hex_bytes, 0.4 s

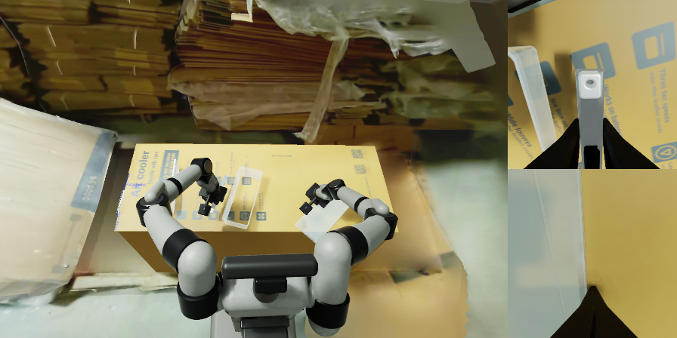R 311 1209 629, 0 99 16, -70 -11 70, 0. L -139 1139 585, -1 100 -2, -96 0 29, 18. Camera 1221, 2 83 55, 100 -2 0

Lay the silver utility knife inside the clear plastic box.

7E57FC7547FF8017FEFFF7405AA7B380D7F97B9FFF
